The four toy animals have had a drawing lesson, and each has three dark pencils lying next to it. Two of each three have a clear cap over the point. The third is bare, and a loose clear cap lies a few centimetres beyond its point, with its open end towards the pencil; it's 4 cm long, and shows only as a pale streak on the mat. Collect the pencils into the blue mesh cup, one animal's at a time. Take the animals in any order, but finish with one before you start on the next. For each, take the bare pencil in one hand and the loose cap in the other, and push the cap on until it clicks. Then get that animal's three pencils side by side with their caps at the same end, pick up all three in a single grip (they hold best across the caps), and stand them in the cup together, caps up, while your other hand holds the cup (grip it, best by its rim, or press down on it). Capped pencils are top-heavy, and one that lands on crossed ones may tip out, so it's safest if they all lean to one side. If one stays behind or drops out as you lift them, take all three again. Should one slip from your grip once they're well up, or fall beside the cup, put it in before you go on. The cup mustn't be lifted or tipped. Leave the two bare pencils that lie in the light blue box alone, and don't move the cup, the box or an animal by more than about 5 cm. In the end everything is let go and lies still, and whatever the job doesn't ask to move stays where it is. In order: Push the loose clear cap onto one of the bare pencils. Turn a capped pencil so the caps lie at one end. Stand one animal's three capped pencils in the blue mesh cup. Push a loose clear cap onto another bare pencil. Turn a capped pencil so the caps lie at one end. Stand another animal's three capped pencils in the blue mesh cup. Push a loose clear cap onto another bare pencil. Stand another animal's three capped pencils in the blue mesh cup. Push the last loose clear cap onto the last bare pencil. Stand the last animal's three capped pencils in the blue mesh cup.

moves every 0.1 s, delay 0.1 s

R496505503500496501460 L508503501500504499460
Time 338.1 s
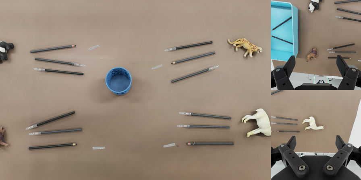C583 R619631271501600492600500504087e607582160 L385647277493600494600507506087e400584161

R492511506500493501460 L517505503501507498460
R481527514501482503460 L539513507502517494460
R472541521501473505460 L559520510503526491468
R461556527501465507475 L576526512504532489483
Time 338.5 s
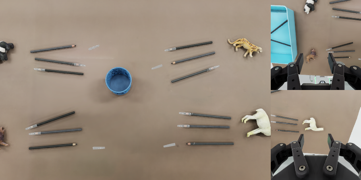C583 R616634273501600493599500514051e607583162 L391648278495600496600505496052e400584161

R455564530501460508484 L584529512505534489493
R452567532502457509495 L587529512506534489500
R451567532503456509500 L587530513506534490500
R452566531503456510500 L586530514506532491500
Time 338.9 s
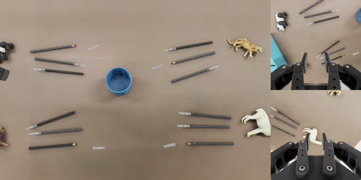C583 R604653283498600493585505553031e605585169 L416656282505600501593496463040e403584162

R452565531504456510500 L586530515506530491500
R452564532504456509500 L587530515507529492500
R452564533505456509500 L587529516507528492500
R451564533505456509500 L587529516507525493500
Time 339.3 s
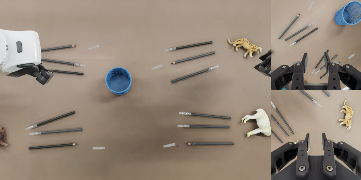C583 R589674293493600494551508585031e603589179 L442665286513599505576493435040e406585166

R451564534505456509500 L587529516507523493500
R453561534506457509500 L588528518506521493500
R454558536506458509500 L589526520506520494500
R461550533506464508500 L590525522506518494500
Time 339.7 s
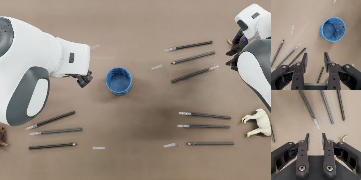C583 R575695302489599495507506600031e600596190 L467674288520598508559495419040e411589173

R467543529505470508500 L591525524506516495500
R478535522503481506500 L590526525505514496500
R487529515502490505500 L589527526505513498500
R493521510501495504500 L586528527505512499500
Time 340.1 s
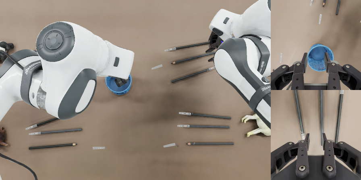C583 R566710308486599495478502598031e599604200 L494682291526596509545496411040e417595184

R496515507501497503500 L584529528505510499500
R497507505501498503500 L567534526504506499500
R497501505501499503500 L552538524504503499500
R497498504 L531538520
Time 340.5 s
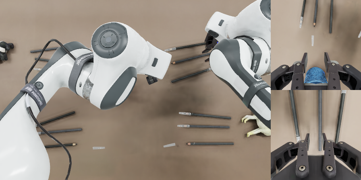C583 R565715309485599495476502597031e598607203 L516692295529595508535498406040e426606194

R498497504 L516535516
R498498504 L508526512
R498498504 L505518510
R498499503 L504508508502499502500
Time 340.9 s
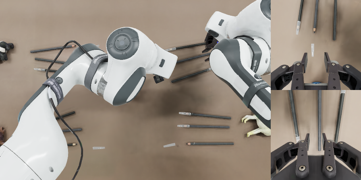C583 R565715310485599495476501597031e599607203 L521704297530595508534497406040e430614199

R498499502 L504502508502499502500
L504499508503499502500
L504498508503499501500
L504499507
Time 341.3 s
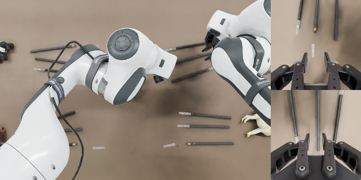C583 R565715310483598495475500597031e599607203 L521705298530595508534498406040e430614200

L504499507
L504500506
L503501505
L502501504
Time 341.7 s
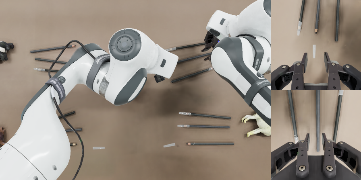C583 R565715310483598495475500597031e599607203 L522705299529595510534499406040e431615200

L500501502
hold
hold
hold
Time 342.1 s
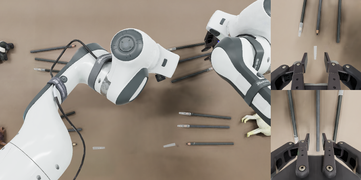C583 R565715310483598495475500597031e599607203 L522705300529595511535500406040e432616200

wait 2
R500501500 L499501499
R499502500 L498503499
R498505501 L498505499
R497507501 L497508499
R496508502 L496511499
R495508502 L496512499
R495506502 L496510498
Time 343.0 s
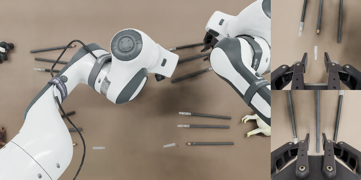C583 R564716310482598495475500597031e599608204 L522707300529595511535500406040e432616201

R496505502 L497510497
R497505502 L497510497
R497505502 L497510496
R498505502 L496511496
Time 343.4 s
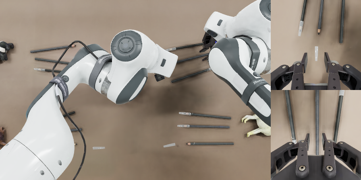C583 R564718311482598495475500597031e599608205 L522709300529595511536500407040e432617201

R498505501 L496512496
R498504501 L496511496
R498503501 L496511496
R498503501 L496511496
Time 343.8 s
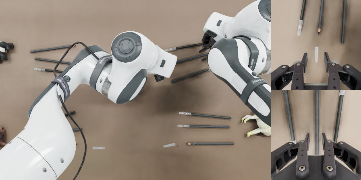C583 R564719311482598495475500597031e599609205 L522711300529595511536500407040e432618202

R498503501 L496510496
R498503501 L496511496
R498504501 L496511495
R498503501 L496510495
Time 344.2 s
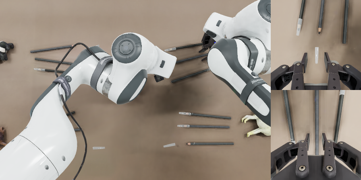C583 R564720311482598495475500597031e599609205 L522714301529595511536500407040e432619203

R498503501 L496511495
R498503501 L496511496
R499503501 L496511496
R499504501 L496510496
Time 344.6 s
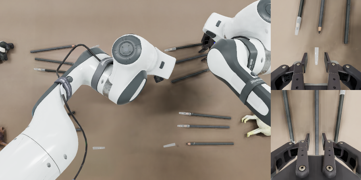C583 R563720311482598495475500597031e599609205 L522717300529595511536500407040e433620203

R499504501 L496510496
R499505501 L496509496
R499505500 L496508495
R499505500 L496508495
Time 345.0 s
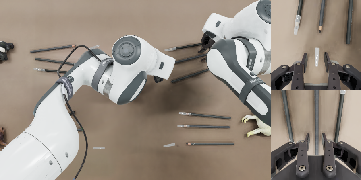C583 R563721311482598495475500597031e599610206 L522719301529595511536500407040e433621204

R499504500 L496508495
R499505500 L496508496
R499506500 L496508496
R499507500 L496508496
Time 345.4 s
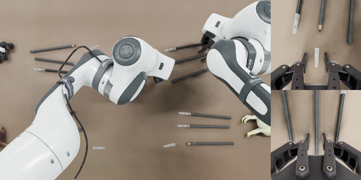C583 R563721311482598495475500597031e599610206 L522721300529595511536500407040e433622204

R499508500 L497507496
R499509500 L496508495
R499510500 L496509495
R499511500 L496511495
R499512500 L496513495
R500500500500500500500 L500500500500500500500
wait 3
L500501500
L500502499
L499503499
L499504498
L498505498
L498507497499501501500
L498508496
L497509496
L497511495
L497512495
L497512495
L497512495
L497512495
L497512495
L497512495
L497512495
L497512495
L497512495
R500500500500500500469 L497512495499501501460
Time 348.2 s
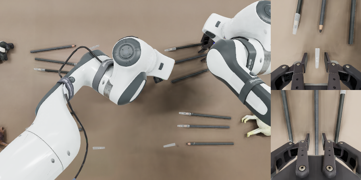C583 R563721311482598495475500597031e599610206 L522721301530595512536500407040e433622204

R500500500500500500469 L497512495499501501460
R500500500500500500469 L497512495499501501460
R500501499500500500485 L495513495499501501475
R500501499500500500493 L494513496499501501490
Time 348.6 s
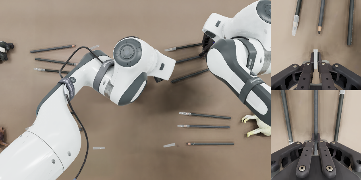C583 R563721311482598495475500597007e599610206 L523721300530595512536500407010e433622204

R500501499500500500493 L493513496499501501490
R500501499500500500493 L493513496499501501490
L493513496
L493513496
L493513496
L493513496
L493505496
L493497496
L493475496
L493454496
R500492499 L494437494
R500484499 L494428491
R499466493 L492441476498505501490
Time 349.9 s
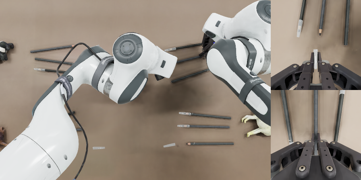C583 R563721311482598495475500597007e599610205 L523712301529595512535501406010e433619202

R497449487 L492459461498509501490
R493444467499502499493 L484478444497512500490
R488448448499504499493 L474490430497514500490
R484461425499506499493 L462493421498513499490
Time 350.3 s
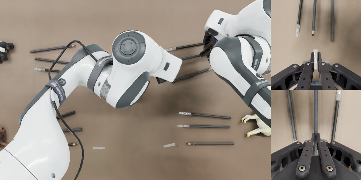C583 R562714311481598496475499597007e599607203 L523701297529595511531502405010e431613198

R483472409499507498493 L455491415499512499490
R483478401499508498493 L447490409499511499490
R484480397500509498493 L442490405500510500490
R485480398501510498493 L440491406501509500490
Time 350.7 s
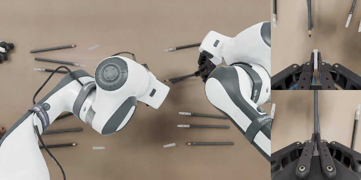C583 R555706291480598495479501598007e598594188 L516701278531595505520499402010e423600189

R486480399501510497493 L439493409501508500490
R487480407502509497493 L444495419502507501490
R487481415502509498493 L450496429502506501490
R483484437503507498493 L472497448503504501490
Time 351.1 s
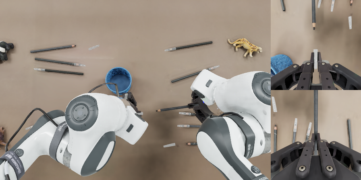C583 R547702260480598495487502599007e597584164 L502699253532595501511497401010e416587168

R479486456503505498493 L491497463502503500490
R480489476502504498493 L503498477
R481491489501503499493 L509500485
R489493496501503499493 L506501489
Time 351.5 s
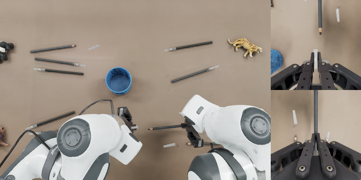C583 R540700246481598497489501599007e597581152 L500698244531595502508500400010e414584159

R494493500 L503501491
R497493501 L501502492
R497493500 L501502492
R497493500 L501502492
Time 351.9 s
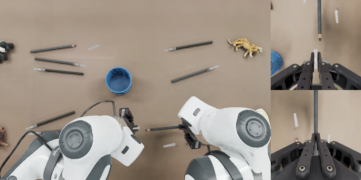C583 R539700246481598497490501600007e597581152 L500698244531595502507500400010e415584158

R497493500 L501502492
R498493500 L500502492
R499494501 L498502494
R500494501 L498501495
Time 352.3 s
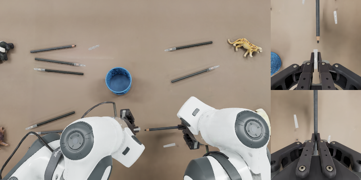C583 R538700245481598497492501600007e597581152 L501698243532595502507499400010e415584158

R501495501 L498499497
R502497500 L497497499
R503498500 L496498499
R504499500 L495498499
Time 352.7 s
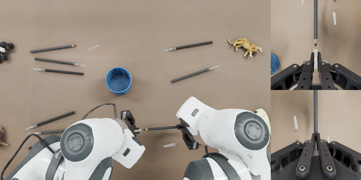C583 R537699246481598498492500600007e597581151 L502699242532595502508499400010e415584158

R504500500 L495499499
R504500500 L496499499
R503501500 L498499499
R503501500
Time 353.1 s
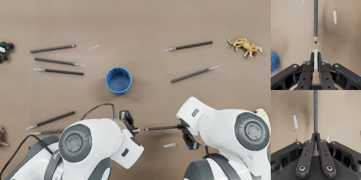C583 R537698246481598499492500600007e597581150 L501699242532595502509499400010e415584157

R502501500
hold
hold
hold
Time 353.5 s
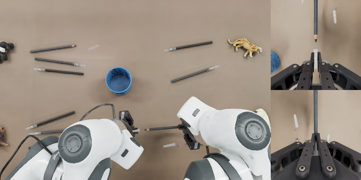C583 R538698246482598498492500600007e597581150 L501698242532595502508500400010e415584157

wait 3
R498501500
R496501500
R493500500
R490500500
R490501500
R489502499
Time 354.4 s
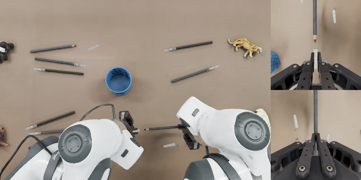C583 R537698246482598499492500600007e597581150 L500698242532595502508499400010e415584157

R489503499
R490503499
R491503500
R492503501
